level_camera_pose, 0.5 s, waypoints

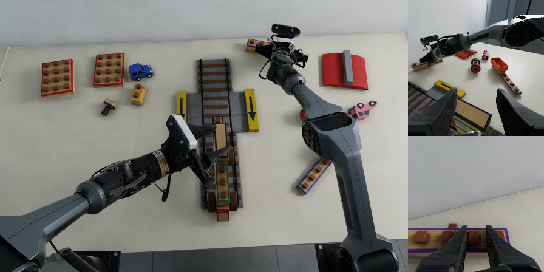R 256 785 707, 24 51 82, 96 -1 -27, 25. L 27 617 287, 84 25 49, 50 1 -87, 55. Camera 827, 0 90 43, 100 0 0
R564696427524551582596499473025 L507654322584525549550501413055

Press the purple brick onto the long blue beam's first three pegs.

R563695427523550583597500474026 L507654322583525549550501414056
